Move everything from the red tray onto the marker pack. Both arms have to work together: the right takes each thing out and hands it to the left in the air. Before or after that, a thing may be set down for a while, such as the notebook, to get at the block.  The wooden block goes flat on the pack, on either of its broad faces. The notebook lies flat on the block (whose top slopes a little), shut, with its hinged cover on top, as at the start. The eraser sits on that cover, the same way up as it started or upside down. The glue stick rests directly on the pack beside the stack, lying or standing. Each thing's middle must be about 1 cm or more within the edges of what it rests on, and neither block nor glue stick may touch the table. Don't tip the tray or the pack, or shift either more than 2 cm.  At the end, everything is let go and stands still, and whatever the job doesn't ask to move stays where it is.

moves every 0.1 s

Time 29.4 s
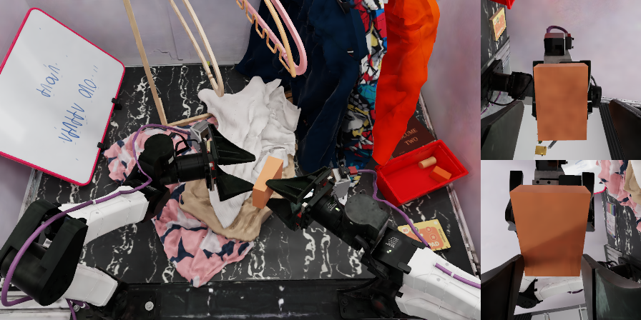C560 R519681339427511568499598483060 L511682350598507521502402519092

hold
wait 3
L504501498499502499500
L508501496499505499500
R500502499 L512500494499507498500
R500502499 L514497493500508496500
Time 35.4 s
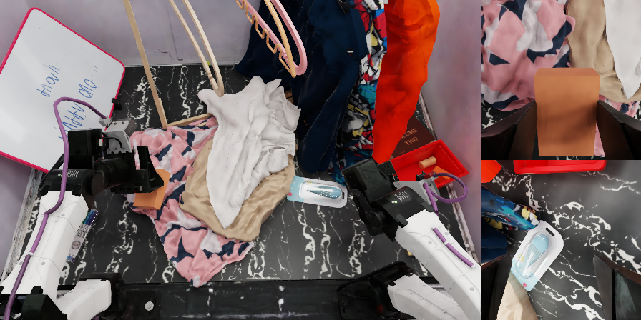C560 R581713348541573554538540417087 L451705357541572555591464480060

R547508477487512479500 L462516475496504520490
R548509474487512479500 L462518472494505520490
R546510473487511479500 L464517472494505519490
R548515467486512478500 L464519471492505519490
R547518464485512478500 L466521470491506518490
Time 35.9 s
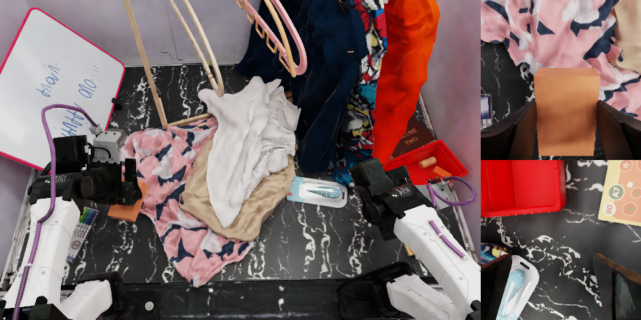C560 R593717344558570542531528409087 L438708351526581553596484478060

R546517463486512479500 L469521471491505516490
R542515466487511480500 L473521472491505514490
R536511470489509482500 L479520473491505511490
R530508474491507484500 L484520474490504509490
R526505478493506486500 L487520476490503507490
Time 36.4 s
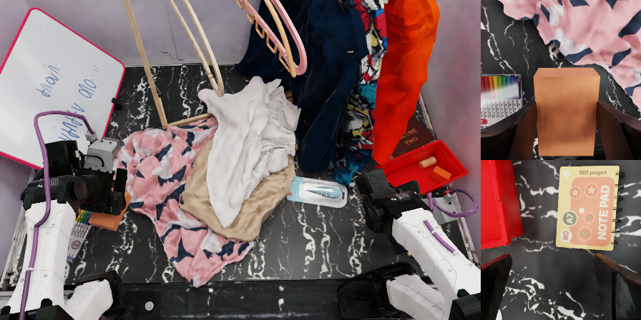C560 R603723336571565528523516404087 L429711347514585550597498476060

R522503481494505488500 L491518478491503505490
R519502483494504489500 L495517480492502503490
R517502484494503489500 L497515482493502501490
R517503484494503490500 L499514483493501500490
R517504483494503490500 L500513484493501500490
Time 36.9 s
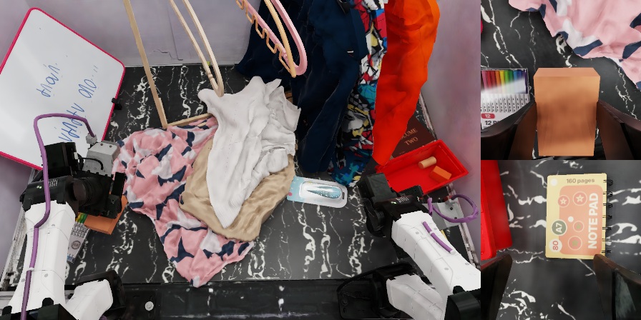C560 R606726334574562525520515403087 L427712346512587549597502474060

R517503483494504490500 L501513484493501499490
R515501485494502490500 L501513484493501499490
R513498487494502491500 L501511486494501499490
R512497487494501491500 L501507490496500499490
R511497487494501492500 L502502495
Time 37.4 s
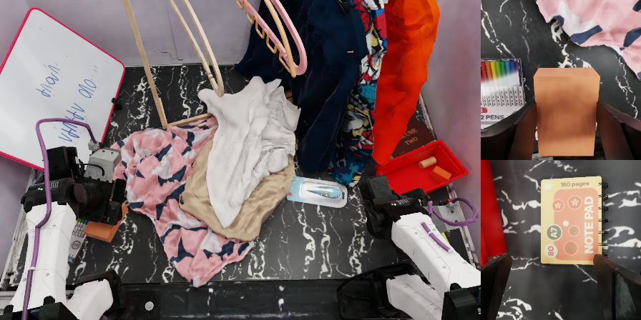C560 R607727334576561523518515403087 L427715342512589543596500474060

R511497486494501492500
R511497486494501492500
R509497487494501493500
R507497489495500494500
R505498491495500496500
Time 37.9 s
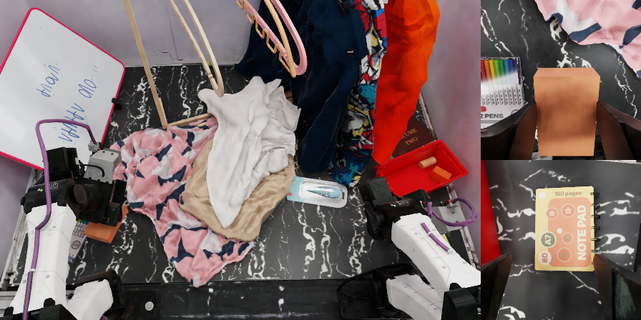C560 R610726332579557521518511402087 L427715342512589543596500474060

R502500494497500498500
R500500497
hold
hold
R499501501
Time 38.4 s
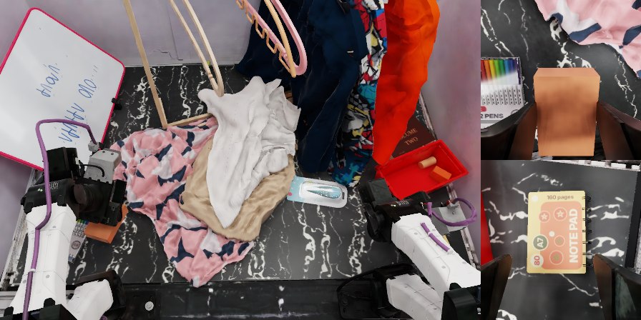C560 R611726330581556520518508402087 L427715342512589543597500474060

R499501502
R499501502
R499501502
R499501502
R499501502
R498500503
R498500502
R498504502500500501500 L491502503503500501490
R497507501499500501500 L482504505505501502490
R497513501497500500500 L468506508508501503490
R497518501496500500500 L459507511511503505490
R497515502 L469504511510505505490
R498514503499501501500 L469505513511507505490
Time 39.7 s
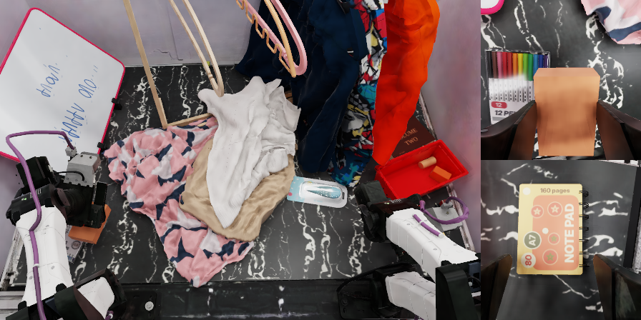C560 R610731329581556516519501402087 L415718343508586550598503480060

R499513505500501501500 L468505515513509506490
R499511504 L472504513511508505490
R499510502499501501500 L469506512510507505490
R499507503 L474505514510508504490
R499505503 L478506513509507503490
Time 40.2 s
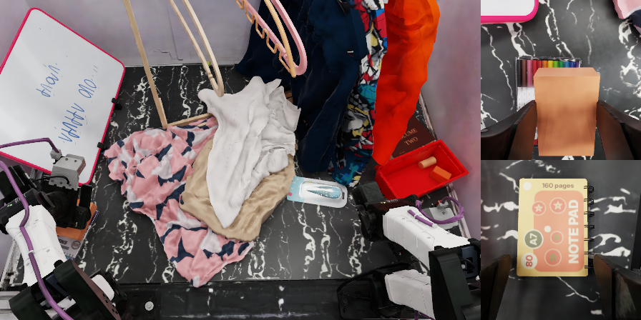C560 R610734330581556516519500402087 L404721345507581558597507478060

R499504501 L481509510506506501490
R499503500 L488510509504506500490
R499503499 L491511508502506499490
R500503499 L493507507502504499490
R500503499 L495506505501504499490
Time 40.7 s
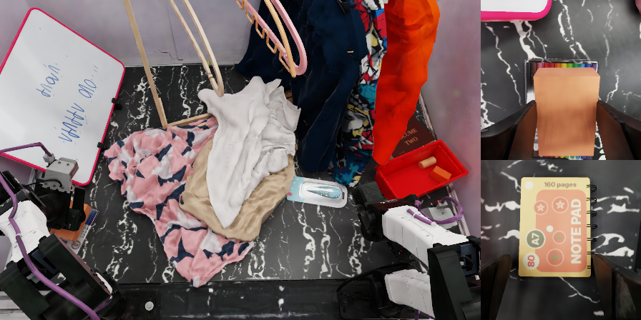C560 R610734331581556516519501402087 L400726347511581558597504476060

R500502499 L497504505500503499490
L498505504499503498490
L498505504499503498490
L497504505500503498490
L496502506500502499490
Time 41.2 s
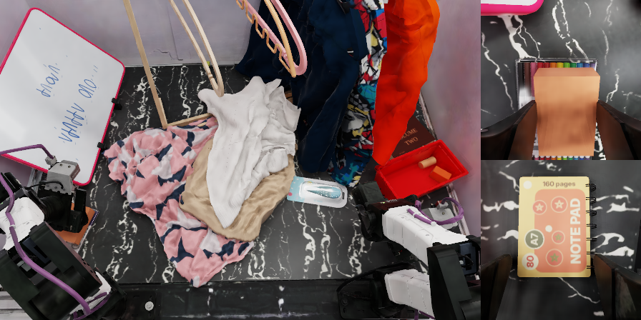C560 R610735331581557515518501402087 L401730346515583554597499475060

L496498506
L496497505
L497497504
L497497504
L497497504
L497497504
L497497504
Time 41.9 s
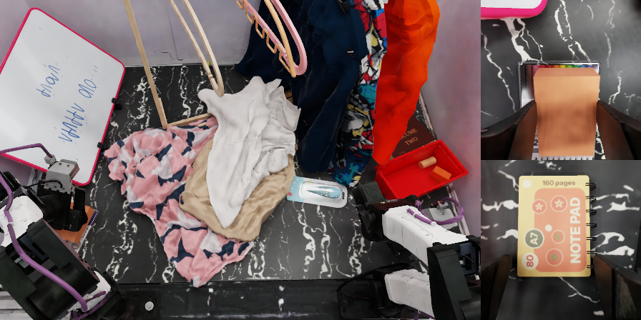C560 R610735331581557515518501402087 L400730347515582555597499475060

L498497503
L499497502
L499497501
L499497501
L500498501
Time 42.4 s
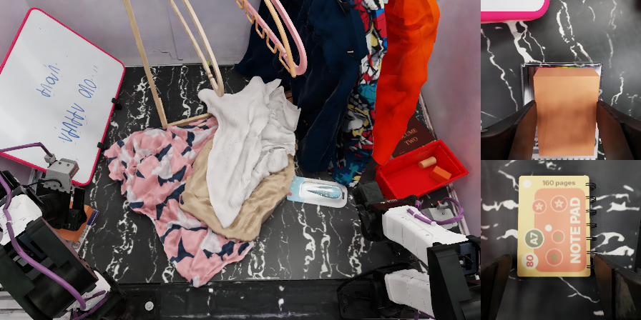C560 R610735331581557515518501402087 L399730348515582555596500474060

hold
hold
hold
R500500500499500499478 L501499500500500500525
R500500500499500499478 L501499500500500500525
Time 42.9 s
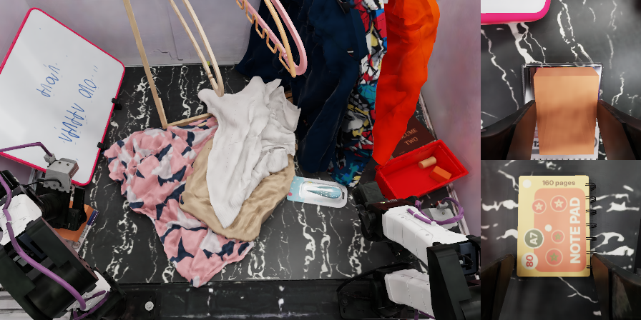C560 R610735331581557515518500402079 L399730348515582555596500474072

R500500500500500499483 L501499500500500500521
R499499500500500500491 L500499499
R499499500500500500491
R500499500500500500491
hold
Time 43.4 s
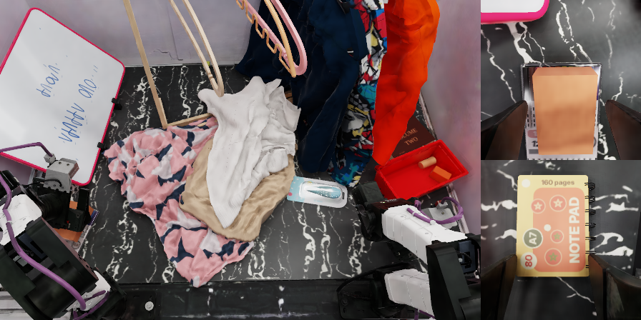C560 R610735330581557515518500402075 L400730348516582555596499473083

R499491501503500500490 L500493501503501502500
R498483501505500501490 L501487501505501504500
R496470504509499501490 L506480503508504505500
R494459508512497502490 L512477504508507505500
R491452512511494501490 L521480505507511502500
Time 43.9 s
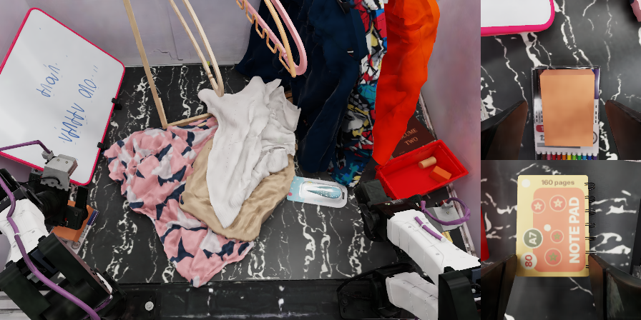C560 R609728332580557521520508402075 L400722349512578562596508472083

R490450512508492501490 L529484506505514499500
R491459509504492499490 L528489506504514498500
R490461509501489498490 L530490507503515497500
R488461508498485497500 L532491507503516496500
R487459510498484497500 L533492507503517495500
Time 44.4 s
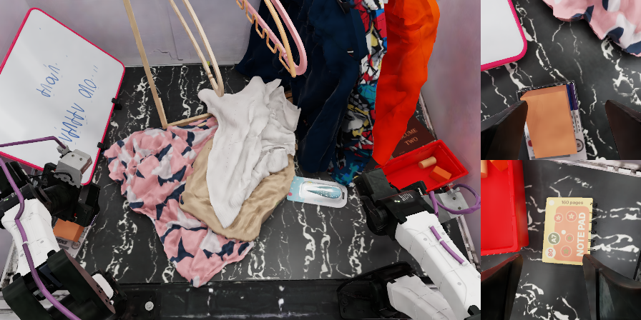C560 R604713337576556534531516406065 L410717351524574562589508456083

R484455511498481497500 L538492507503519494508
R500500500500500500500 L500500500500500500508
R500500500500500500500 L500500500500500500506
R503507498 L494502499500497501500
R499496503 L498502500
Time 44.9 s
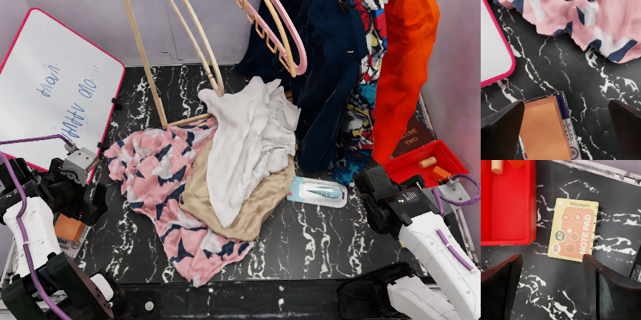C560 R603709337574555538537513408065 L414716352530572562586507450090

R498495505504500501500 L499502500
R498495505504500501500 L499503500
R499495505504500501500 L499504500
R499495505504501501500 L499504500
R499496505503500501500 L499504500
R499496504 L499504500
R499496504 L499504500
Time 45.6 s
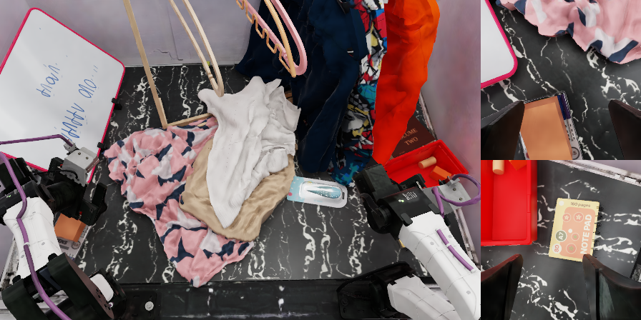C560 R603708337574555538537514408065 L414715353530572563586508450090

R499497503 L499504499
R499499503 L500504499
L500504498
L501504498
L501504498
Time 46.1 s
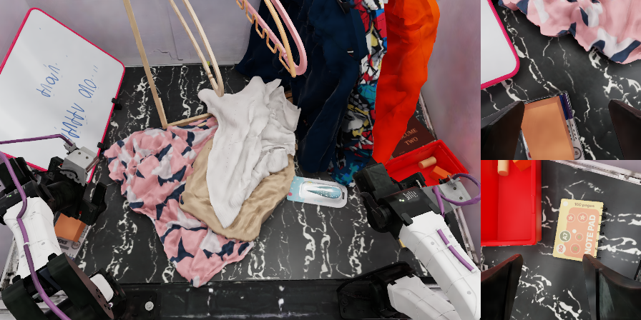C560 R602708338573555540537516409065 L414715353529572563586509450090

L501504498
L501503498
L501502499
hold
hold
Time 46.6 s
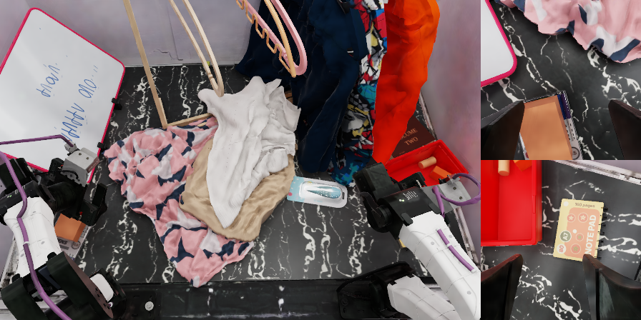C560 R602708338573555540537516409065 L414716352529573562586507450090

hold
R500507498499501500522
R500514497499502500522
R500525496499504500517
R500534494500506499500
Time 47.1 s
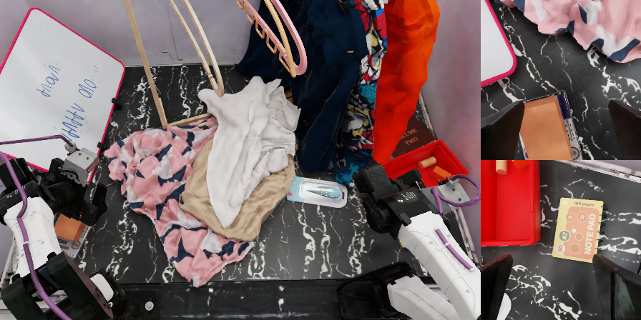C560 R602711338574555538536515408086 L414716352529573562586507450090

R500530494500505499500
R500526496502505499500
R501519497504505499500
R502519497504505499500
R502518496502505498500
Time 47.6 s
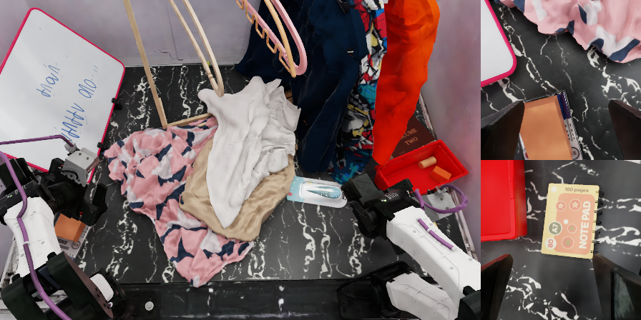C560 R601720337575557534533512406086 L414716352529573562586507450090

R503513497503504498500
R503511497503503498500
R504510496503503498500
R504511495502503497500
R504512495501503497500
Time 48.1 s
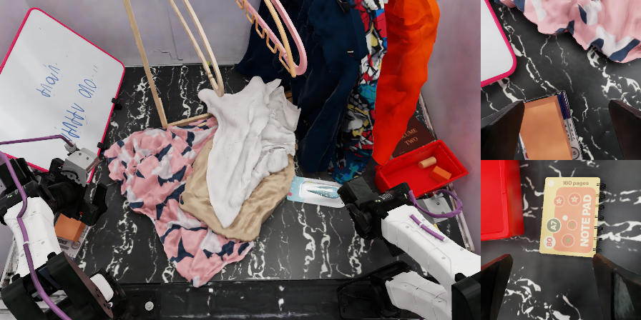C560 R601724337576557532530514406086 L414716352529573562586507450090

R504511495501502497500
R505507496501502497500
R505504496502502497500
R505502496501502497500
R505502495501501497500
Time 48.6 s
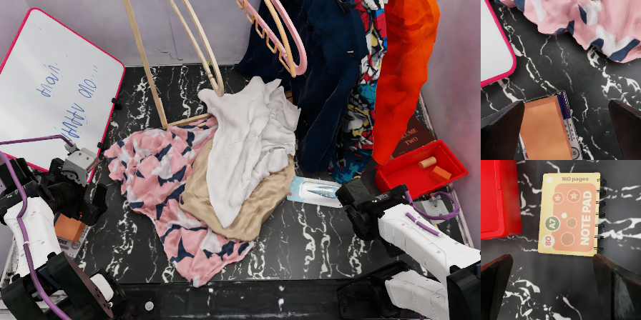C560 R601726337576557532529514405086 L414716352529573562586507450090

R505502495500501497500
R505502495500501497500
R505501495500501497500
R504500497
R502500498
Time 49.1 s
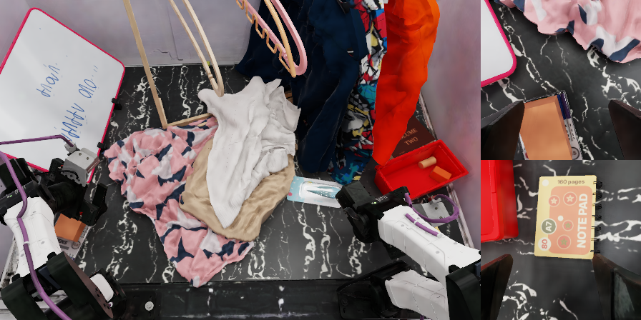C560 R602726336577555531528515405086 L414716352529573562586507450090

R501500498
R501500498
R501501498
R501501498
R501500498
R501500498
hold
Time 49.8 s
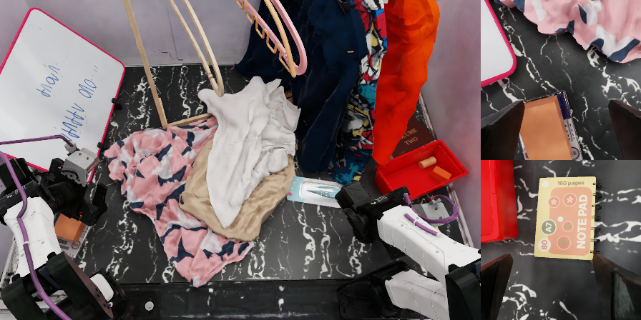C560 R602726336578554531528515405086 L414716352529573562586507450090

hold
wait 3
R500502499498498500500
R502505499497497499500
R503508498494496499500
R504511499494496499500
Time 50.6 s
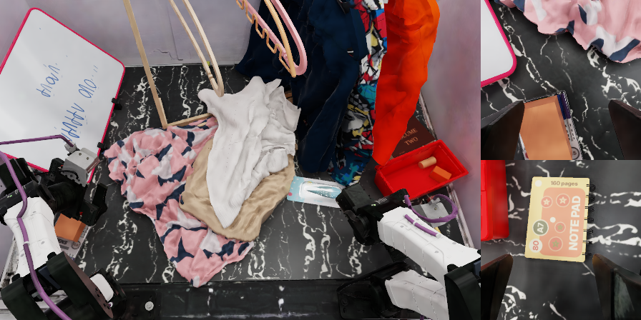C560 R603728334578554530530508405086 L414716352529573562586507450090

R504511503495497500500
R504513504495498500500
R503513506496501500500
R502512507497502501500
R500510508
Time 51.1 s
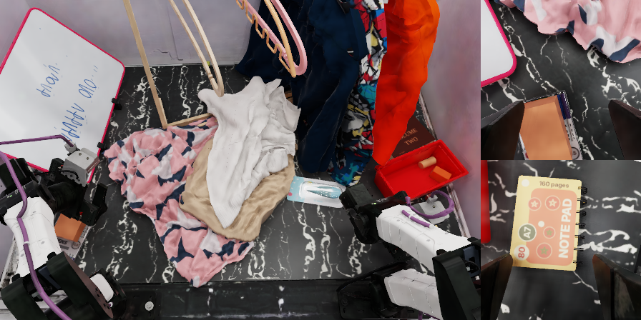C560 R606732333580554524530498405086 L414716352529573562586507450090

R500508509502502502500
R500509509502503502500
R500508507501503502500
R500507507501503502500
R499509505501503504500
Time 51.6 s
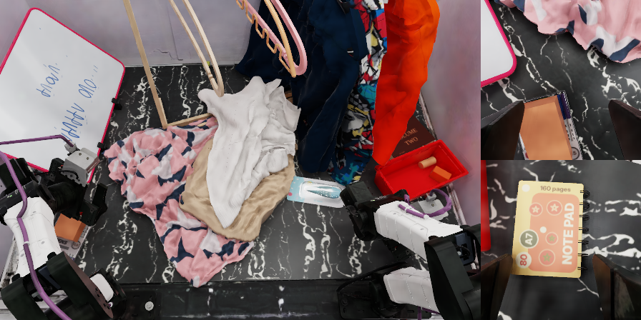C560 R607733334582552523528498404086 L414716352529573562586507450090

R498509504501502504500
R497509503501502505500
R495508502500501505500
R495508502500501506500
R495508502500501505500
R495508502500501506500
R495508502500501506500
R495508502500501506500
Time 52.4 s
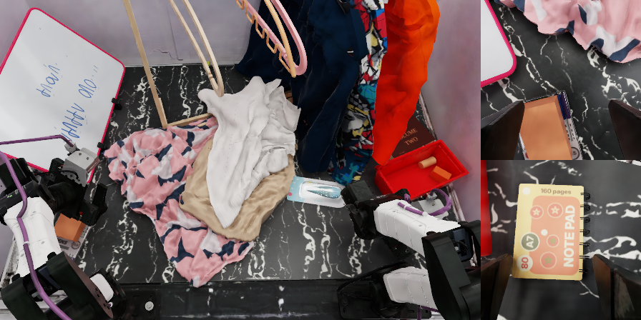C560 R608733335583551522526499404086 L414716352529573562586507450090

R495508501500501505500
R494508501499500505500
R494508501499500505500
R494508501499500505500
R496506501500500505500
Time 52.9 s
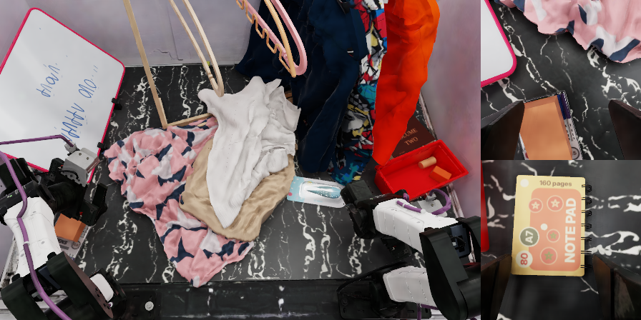C560 R607735335581555521526498403086 L414716352529573562586507450090

R498501502
R500498502
R500497502
R501496502
R501497501
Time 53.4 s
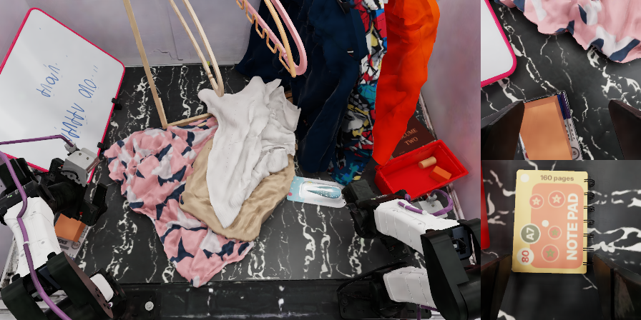C560 R606735335580557521526500403086 L414716352529573562586507450090

R501498501
R501498500
R502499500
R502499500
R502499500
R501498500
R501498500
R504498501501501498500 L508498501500504499500
R506498502502503499500 L516496503501508497500
R506498502502502499476 L528493505501514495500
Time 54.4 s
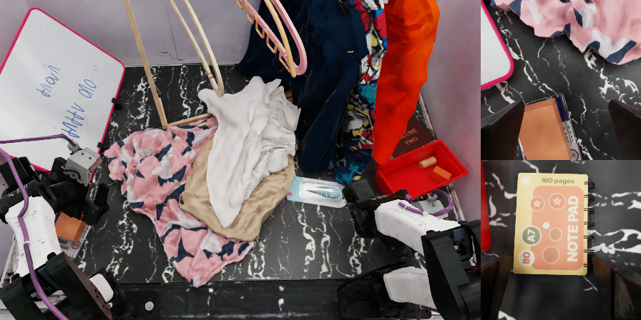C560 R607735335580556521525500403083 L416716353532573561585507448090

R504498502501502500476 L537490506502518493500
R501492501504500500482 L545486507503522492500
R498485501506500501489 L547481508505524492500
R496475501510499502489 L548477508507525491500
R495469498510499502489 L549475507507525491500
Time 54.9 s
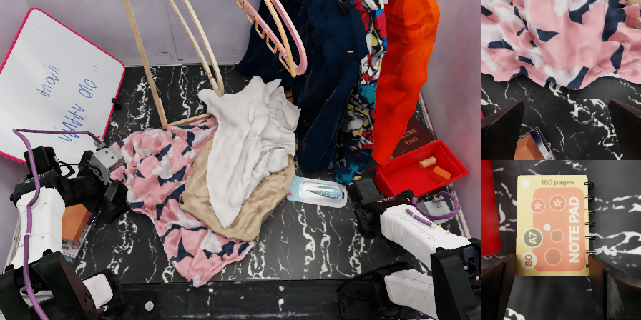C560 R607731336579556525525508404075 L432715354553569550569500427090

R496475498507499501490 L535479505506519492500
R493470501506496501490 L536479504506519492500
R490465504505494501490 L538478503506520491500
R491469505504495501490 L532480502505517493500
R487464508501491501490 L537478501506519492500
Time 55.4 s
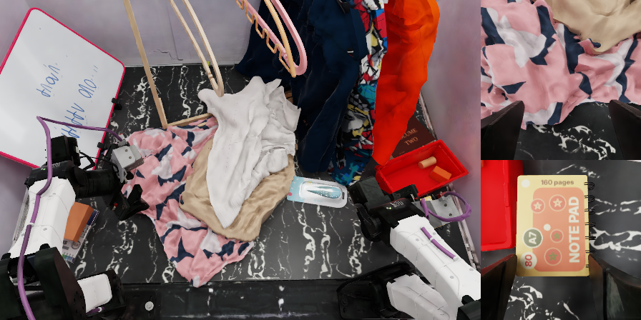C560 R604721337575555536531519407075 L446712355568562538550498413090

R485464507496487500490 L537477500506519491500
R486470506496488500490 L530480500505516493500
R481467506494483501490 L536478499506519491500
R479468502491480501490 L537477497506520491500
R474465500488475502490 L545475495507523489500
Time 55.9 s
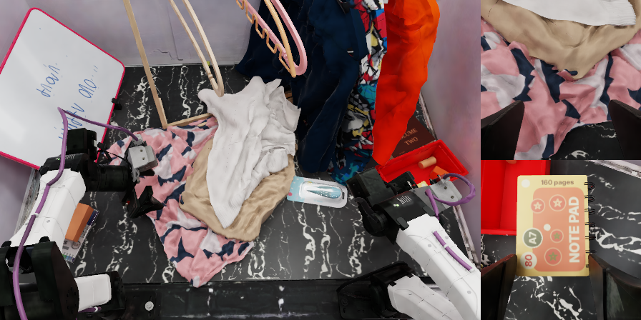C560 R599709340569555547547515413075 L458709354579556524530498405090

R472464498489473502490 L549474493507525488500
R473469493488472502490 L548474491507525488500
R473473489487471502490 L546474491506524488500
R473477488488470502490 L544474490506523488500
R471479488489469503490 L541474490506522488500
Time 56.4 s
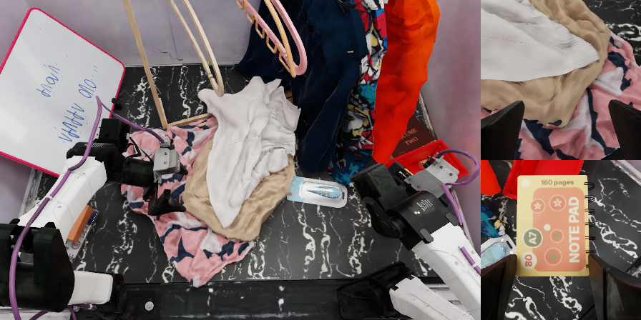C560 R590697338552561560572508431075 L475704350588547501500501400090

R469483489490469503490 L535476490505519489500
R467485491491468503490 L530477491505516490500
R465488494492468503490 L520481494503511492500
R464490496493468504490 L511483497503506493500
R461491497494468504490 L505485499502503494500
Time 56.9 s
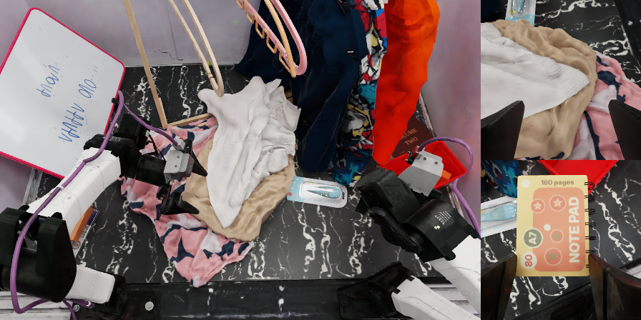C560 R582694335529567568591502459075 L483702347590542488485505401090

R458490499495468505490 L503486500501502495500
R454489502497467506490 L503487500501502496500
R452488504498467507490 L503487500501502496500
R449488506499467508490 L502489501501501497500
R446488506499466508490 L501493500
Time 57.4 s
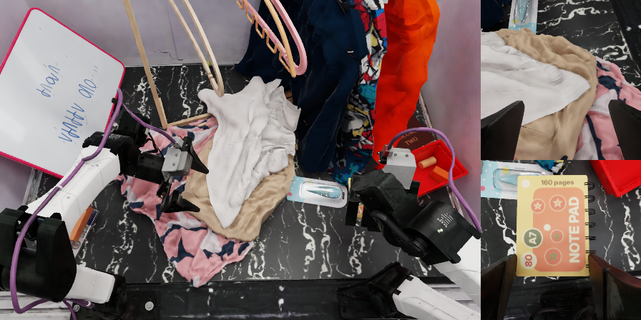C560 R572694333506573569600499492075 L484699348591539488484507402090

R443487507499466508490 L500497500
R441487507500465508490
R439486507500465508490
R437485507501465509490
R435484507501465509490
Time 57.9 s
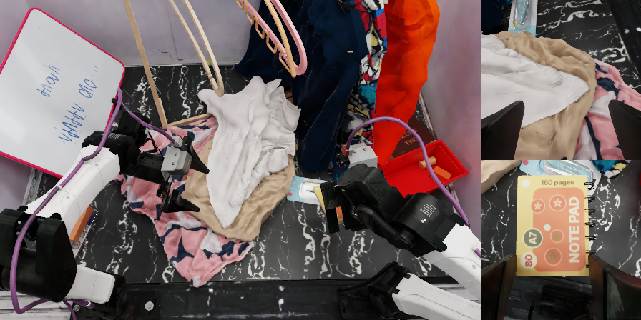C560 R558696333484577561596499527075 L484698347591538487483506402090

R434484508502465510490
R433483508502465511490
R433483508503466511490
R431483509503465511490
R429482509504465512490
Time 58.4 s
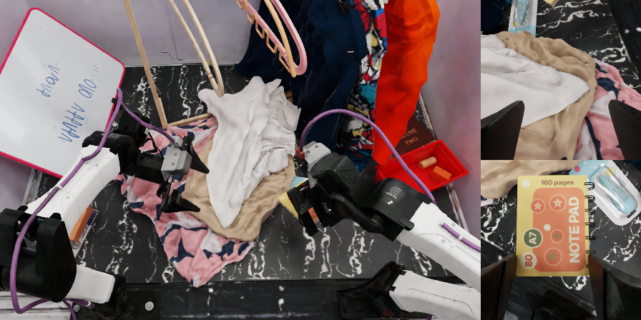C560 R542699335466581548581500558075 L484698347591538487483506402090

R428484511504464512490
R427486511505464513490
R428488512506464513490
R430488511506466514490
R440484509506472514490
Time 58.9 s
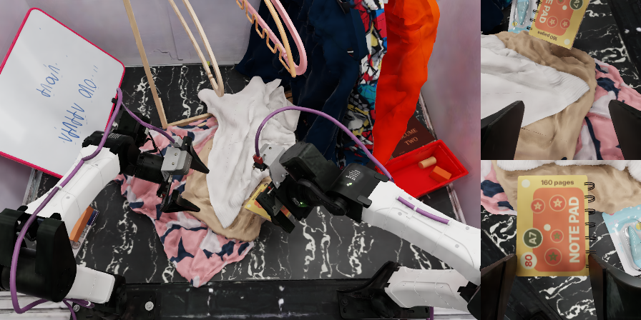C560 R526703338452582532557501582075 L484698347591538487483506402090

R445483508506475514490
R450482506505478514490
R453482506505479514490
R456484505504481513490
R462482503504484513490
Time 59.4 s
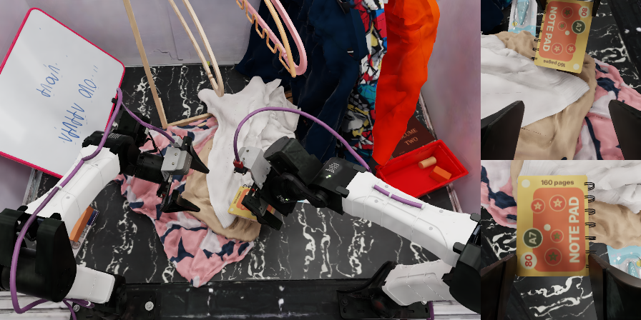C560 R517706340446580524541501591075 L484698347591538487483506402090

R464481503503486513490
R465480502503487513490
R465481502503488512490
R466482503502488512490
R466483502502488512490
